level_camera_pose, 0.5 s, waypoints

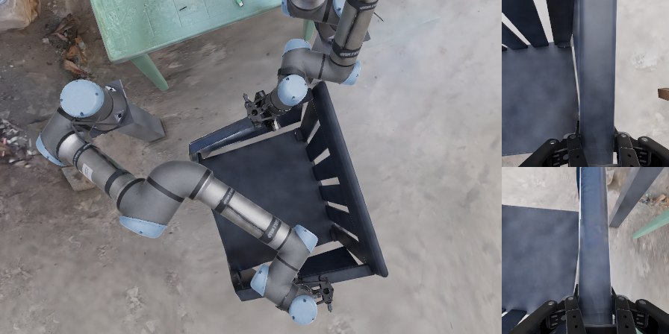R -8 1567 207, -30 95 -13, -42 -1 91, 40. L 115 1570 -347, 2 100 2, 21 1 -98, 39. Camera 1597, -3 100 3, 100 3 0
R498892302470595487458499591040 L529892163502600502521501402039

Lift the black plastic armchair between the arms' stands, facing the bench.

R528892308467594503508499600000 L487893172502600501471501404000
